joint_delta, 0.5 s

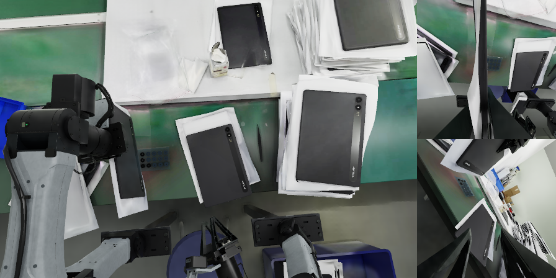R joints 121 108 46 -78 74 84, 48 5 99, 93 31 -17, 31 -46 83, 49. L joints -3 85 86 -87 3 -12, 259 210 197, 6 -6 -100, 16 -99 7, 7. Camera 145 1 766, 20 -2 -98, -8 -100 0

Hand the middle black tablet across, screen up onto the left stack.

R558678440557356435480 L495458459494264524493
